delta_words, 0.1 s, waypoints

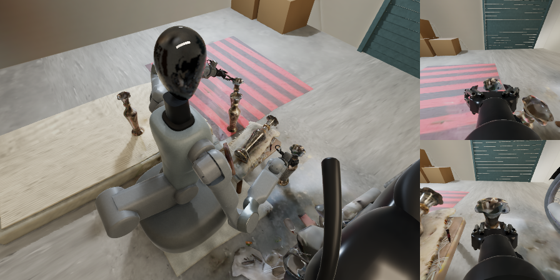R 544 1171 801, 63 53 57, 67 0 -75, 52. L 167 1040 1496, 74 50 45, 52 0 -85, 96. Camera 1479, 0 78 63, 100 0 0

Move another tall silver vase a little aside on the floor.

R left 6 up 14 near 8 tipaway 1 tipright 1 close 41 L right 1 near 1 tipaway 0
